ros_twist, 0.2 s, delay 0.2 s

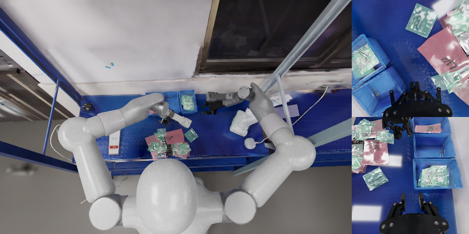R 489 -186 112, 2 71 -71, 99 7 10, 28. L 444 4 86, 10 -22 -97, -88 44 -19, 2. Camera 37 -11 1163, 36 -1 -93, -3 -100 0

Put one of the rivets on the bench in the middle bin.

right_twist: {linear: {x: 0.000, y: 0.000, z: 0.000}, angular: {x: 0.00, y: 0.00, z: 0.00}}
right_gripper: {position: 0.028}
left_twist: {linear: {x: 0.135, y: 0.000, z: 0.002}, angular: {x: -0.12, y: -0.02, z: 0.24}}
left_gripper: {position: 0.000}
